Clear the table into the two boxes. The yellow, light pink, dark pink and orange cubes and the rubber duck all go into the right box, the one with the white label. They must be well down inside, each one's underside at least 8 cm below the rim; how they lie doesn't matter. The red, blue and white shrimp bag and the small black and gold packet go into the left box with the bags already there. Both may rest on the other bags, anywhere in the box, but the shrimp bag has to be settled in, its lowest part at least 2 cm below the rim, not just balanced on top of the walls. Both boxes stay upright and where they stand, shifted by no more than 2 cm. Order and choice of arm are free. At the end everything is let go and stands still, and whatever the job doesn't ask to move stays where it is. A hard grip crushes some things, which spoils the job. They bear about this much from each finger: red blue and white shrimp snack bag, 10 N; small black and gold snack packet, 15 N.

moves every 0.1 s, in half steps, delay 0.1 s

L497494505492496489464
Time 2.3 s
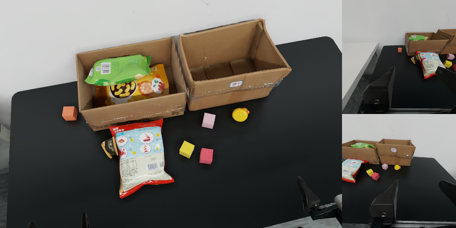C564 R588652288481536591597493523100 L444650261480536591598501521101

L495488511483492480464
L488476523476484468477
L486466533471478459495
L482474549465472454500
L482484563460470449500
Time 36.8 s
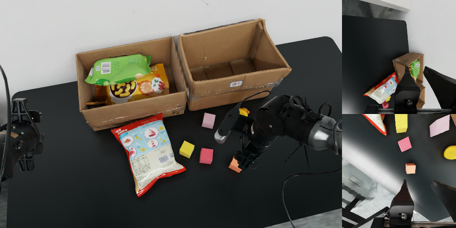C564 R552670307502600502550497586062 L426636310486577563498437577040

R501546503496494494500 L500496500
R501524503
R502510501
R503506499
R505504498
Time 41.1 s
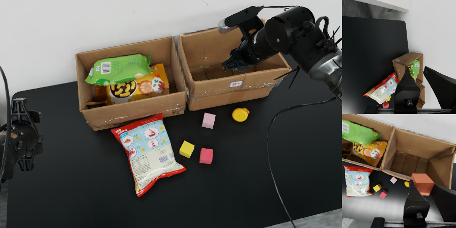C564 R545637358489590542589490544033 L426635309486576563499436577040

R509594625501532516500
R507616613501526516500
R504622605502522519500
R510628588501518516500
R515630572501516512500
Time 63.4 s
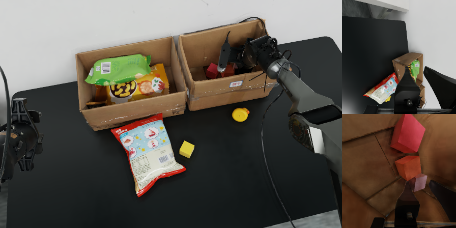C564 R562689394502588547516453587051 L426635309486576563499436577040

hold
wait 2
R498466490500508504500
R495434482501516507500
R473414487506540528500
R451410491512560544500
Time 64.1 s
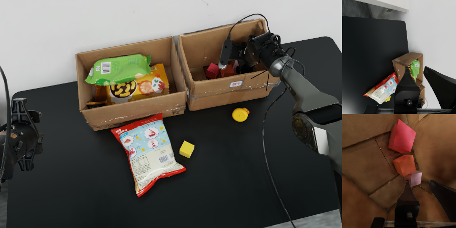C564 R562683393502588548523453585051 L426635310486576563499436577040

R442418491510572556500
R437428487506576563500
R436422473500576567500
R435414461495578569500
R426408428485564562517
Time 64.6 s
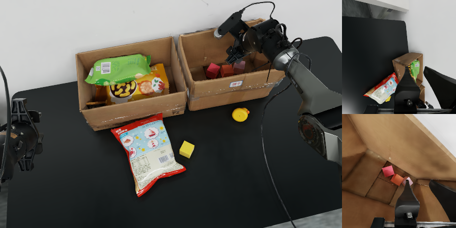C564 R553665392497583556575465556051 L426635310486576563499436577040

R418406399478550554517
R415410375474526539509
R415416364473510527500
R418436354477486511500
R418452346479466501500
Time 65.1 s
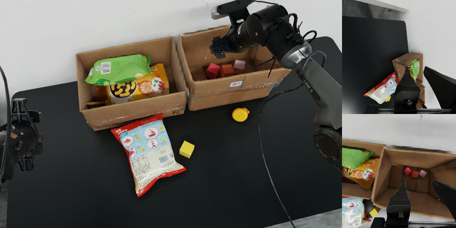C564 R539644372487587548594495535068 L426635310486576563499436577040

R415484338483444489500
R414510332485428481500
R423554341480422477500
R433588351474422476500
R449618368468426475500
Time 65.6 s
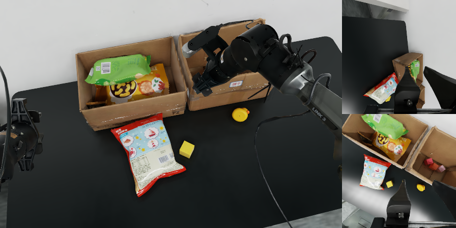C564 R522644338479593528567493574068 L426635310486576563499436577040

R461634380465428476500
R471640405466440479500
R478640422467452481500
R485618445472470484500
R487598462478484487500
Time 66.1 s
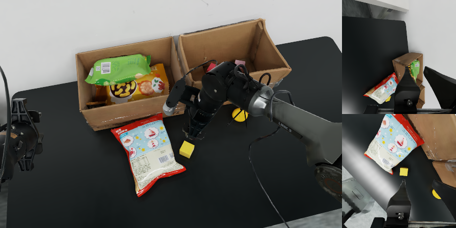C564 R518669323486599501535504594068 L426635310486576563499436577040

R490560475487492491500
R491530482491496496500
R490510488494496499500
R489506490
R492506489
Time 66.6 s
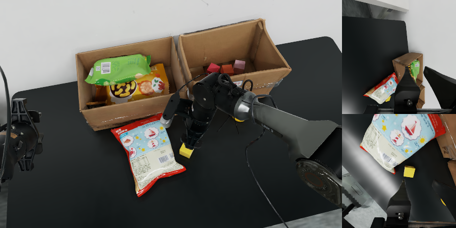C564 R518676321489599497533506594068 L426635310486576563499436577040

R492506489
R494506490
R495504491
R498502495
hold
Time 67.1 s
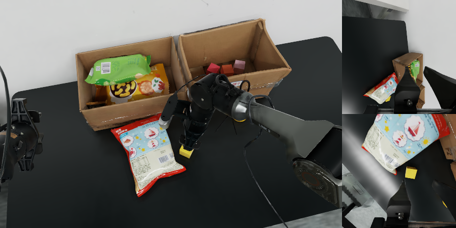C564 R517677320489599495532508594068 L426635310486576563499436577040

hold
hold
R497528496496500496500
R496558494491498491500
R495578491491498491500
R497582487495500493500
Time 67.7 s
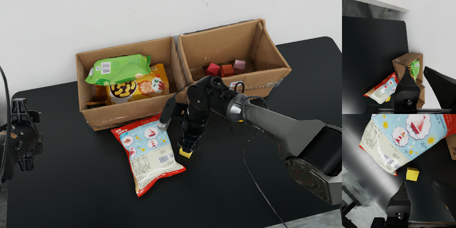C564 R516684319493599491531511594068 L426635310486576563499436577040

R495566491
R494552495
R496534498500502500460
R500518500500502500460
R502508501500502500472
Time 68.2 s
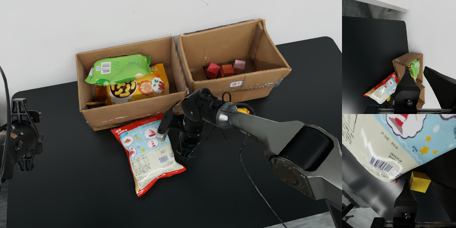C564 R516693317495599489531512594036 L426635310486576563499436577040

R501502503502500501491
R502502501502500501492
R500502500502502501492
R502502501502502501492
hold
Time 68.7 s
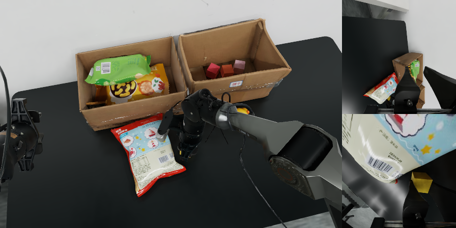C564 R516694317495599489531512594035 L426635310486576563499436577040

hold
hold
hold
hold
R503466499500498500490
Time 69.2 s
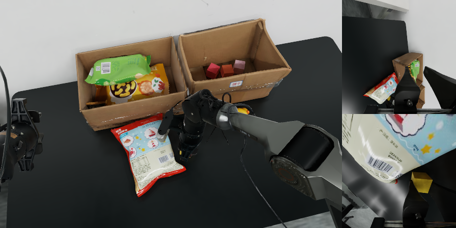C564 R516694317495599490531511594035 L426635310486576563499436577040

R505430498502496501490
R494382517510506512490
R484350537517518520490
R476336557519536529490
R478334572517550538490
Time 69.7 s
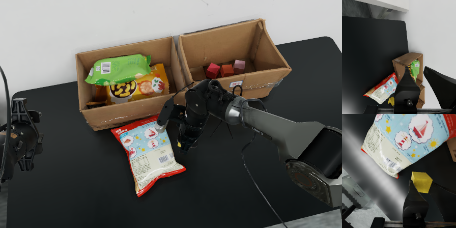C564 R513677320487599496535508593035 L426635310486576563499436577040

R485336580512556544490
R490338582509556545490
R505344594509556545490
R517350600508556542490
R546386619507558535490
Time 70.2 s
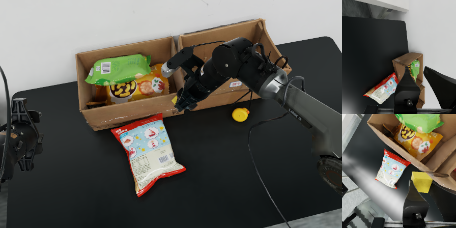C564 R511648337463591516565514575035 L426635310486576563499436577040

R567418631505558527490
R585468640499560520490
R594508643493560514490
R585558629484556514490
R574590617479552514490
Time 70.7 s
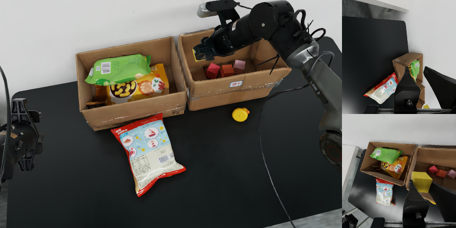C564 R524638364459584535587525542034 L426635310486576563499436577040

R546622592473544518490
R520638572469538522490
R497644541468528520490
R486644515468518515490
R479626496478506509490
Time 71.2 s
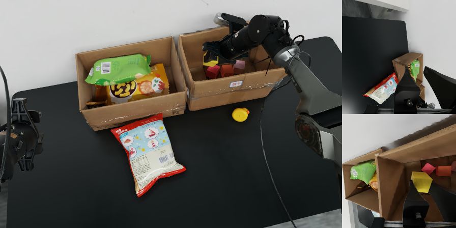C564 R531668378460588527592539508034 L426635310486576563499436577040

R477606488485496504490
R479574496495494502490
R480554504501494503490
R485522508504496502518
R487498509505496503518
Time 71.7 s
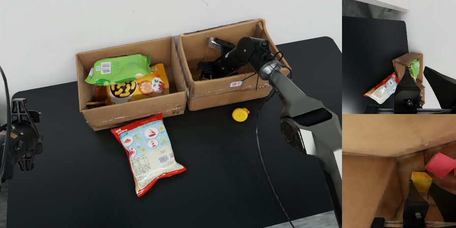C564 R529690376459590517591541502037 L426635310486576563499436577040

R490486506505496503512
R493486501
R495488502
R495488502
R495488502
